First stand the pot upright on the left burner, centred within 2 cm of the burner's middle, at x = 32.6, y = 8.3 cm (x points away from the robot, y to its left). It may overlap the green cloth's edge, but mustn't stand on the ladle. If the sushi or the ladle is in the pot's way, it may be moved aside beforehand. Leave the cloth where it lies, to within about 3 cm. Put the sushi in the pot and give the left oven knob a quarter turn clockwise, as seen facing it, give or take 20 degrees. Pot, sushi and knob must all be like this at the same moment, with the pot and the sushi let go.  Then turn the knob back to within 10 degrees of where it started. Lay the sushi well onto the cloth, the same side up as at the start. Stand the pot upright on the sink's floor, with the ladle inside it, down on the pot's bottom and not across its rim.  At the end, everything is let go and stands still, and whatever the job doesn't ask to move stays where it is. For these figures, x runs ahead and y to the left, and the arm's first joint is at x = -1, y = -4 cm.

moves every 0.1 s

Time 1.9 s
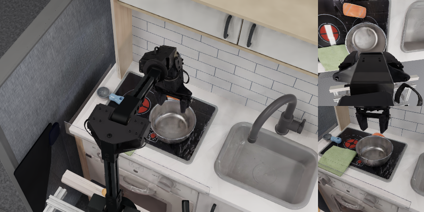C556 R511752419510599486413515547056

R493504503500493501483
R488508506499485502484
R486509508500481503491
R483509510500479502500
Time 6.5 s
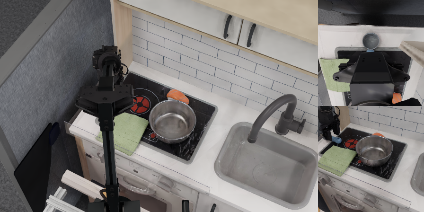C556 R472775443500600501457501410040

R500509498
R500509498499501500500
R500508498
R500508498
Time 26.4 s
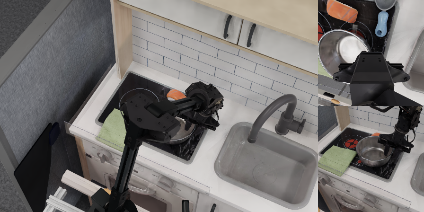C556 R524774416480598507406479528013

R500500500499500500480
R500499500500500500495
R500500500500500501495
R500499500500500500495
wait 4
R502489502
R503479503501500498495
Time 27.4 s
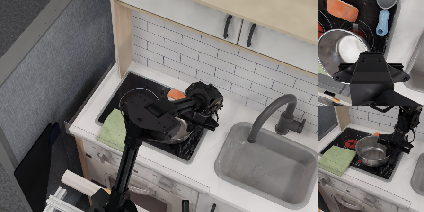C556 R523774416479597506406478528006

R496479507
R491479512
R483487517501500500495
R478493522
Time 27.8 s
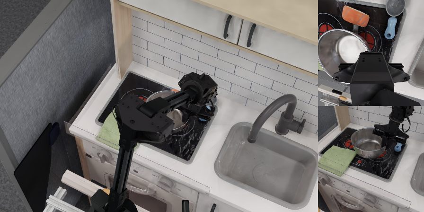C556 R520768419480598507406479528006

R476496523
R475499524500500500495
R476502524
R478502524
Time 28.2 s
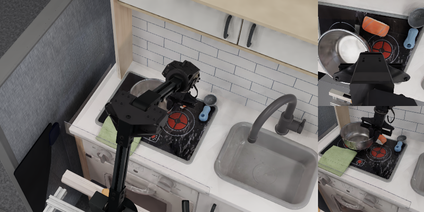C556 R509767429480598506407479528006

R486502516
R490503513
R491505513
R491506513
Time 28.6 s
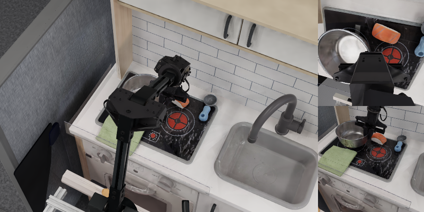C556 R505769434480598505406479528006

R493503509
R497504505
R500506502
R499507501500501501495
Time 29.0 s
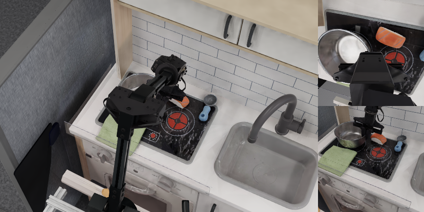C556 R504771436480598506406479527006

R499507500
R499508500
R499507500
R499505500
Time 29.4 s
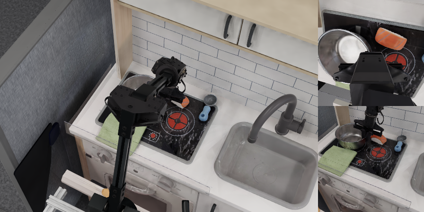C556 R503774436480598506407479529006

R499503500
hold
hold
hold
R499501500500500500529
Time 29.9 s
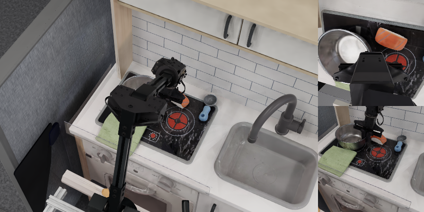C556 R503774436480598507407479529009

R500500500500500500529
R500500500500499500521
hold
hold
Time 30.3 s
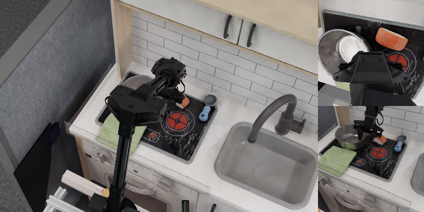C556 R503774436480598507407479529033

hold
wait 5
R505489501501501500514
R510478501502502499514
R513473496502495498508
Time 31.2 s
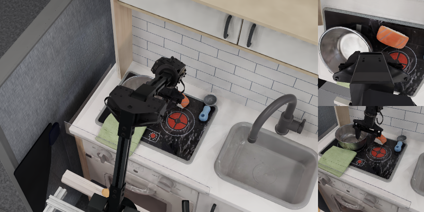C556 R503772435479598505406478526046

R515471494502488496500
R517479492502485495500
R517487492502484496500
R516496491500483497500
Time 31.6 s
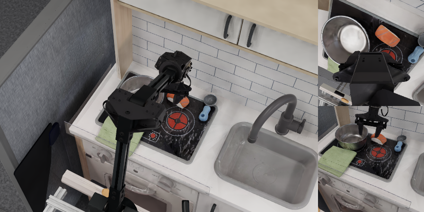C556 R507766433482598503402482502047

R515502492499483497500
R515503494500483496500
R515502496500483496500
R515504498500484497500
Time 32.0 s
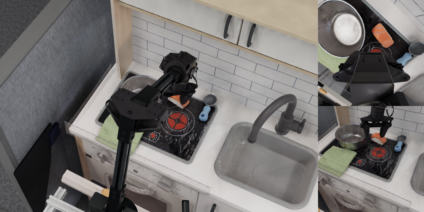C556 R511766431486599501403487478047

R515504500501483497500
R515505502501483496500
R515505504501483495500
R510505507501483496500
